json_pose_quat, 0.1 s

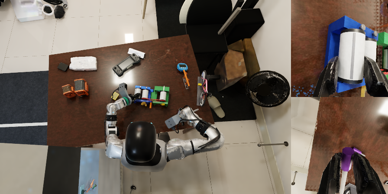R 190 -206 74, 2 7 -100, 91 42 5, 16. L 348 63 51, 56 -56 -60, -9 -77 64, 40. Camera 1 -12 1078, 31 2 -95, 1 -100 -1
{"right": {"position": [0.190, -0.206, 0.074], "rotation": [0.012, -0.537, -0.843, -0.036], "gripper": 0.016}, "left": {"position": [0.348, 0.063, 0.051], "rotation": [0.335, 0.893, 0.062, 0.293], "gripper": 0.040}}

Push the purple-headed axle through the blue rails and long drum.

{"right": {"position": [0.196, -0.178, 0.095], "rotation": [0.028, -0.489, -0.869, -0.066], "gripper": 0.000}, "left": {"position": [0.349, 0.065, 0.048], "rotation": [0.328, 0.896, 0.064, 0.294], "gripper": 0.000}}
